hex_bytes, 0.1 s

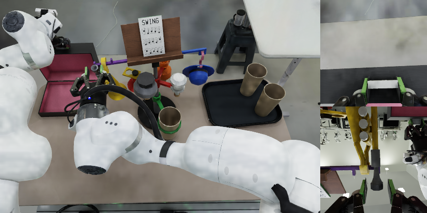R -218 587 517, -14 7 99, -99 3 -14, 43. L -447 745 794, -1 82 57, 100 0 2, 51. Camera 982, -1 84 54, 100 1 0

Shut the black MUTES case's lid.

7FA7F275A80080080081176D80279B800800800E0C
